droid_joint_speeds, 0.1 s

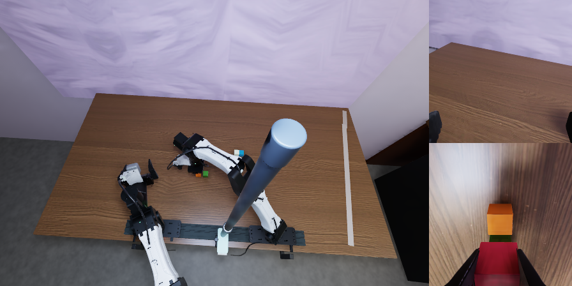R joints 52 131 110 -69 0 -38, 271 101 82, 0 0 -100, 100 1 0, 24. L joints 30 4 4 -8 14 -1, 223 336 206, 95 29 -11, 29 -95 7, 96. Camera -100 18 1009, 49 1 -87, 5 -100 2

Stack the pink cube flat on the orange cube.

[0.01, 0.07, -0.07, 0.14, 0.00, 0.01, 1.00, 0.00, 0.00, 0.00, 0.00, 0.00, 0.00, 0.00]
